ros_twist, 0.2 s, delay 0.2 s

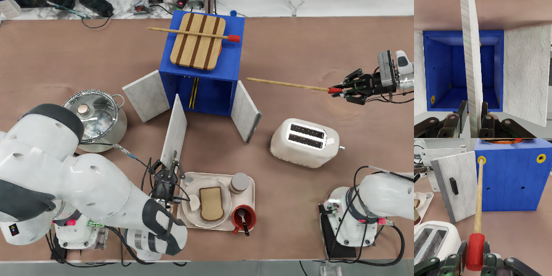R 375 -442 261, 12 81 -57, 99 -15 0, 22. L 173 157 166, 99 -16 -4, 16 99 -1, 20. Camera -89 23 1036, 35 0 -94, -1 -100 0

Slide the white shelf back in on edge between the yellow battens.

right_twist: {linear: {x: 0.000, y: 0.000, z: 0.000}, angular: {x: 0.00, y: 0.00, z: 0.00}}
right_gripper: {position: 0.000}
left_twist: {linear: {x: 0.002, y: -0.001, z: 0.000}, angular: {x: 0.01, y: -0.01, z: 0.00}}
left_gripper: {position: 0.019}
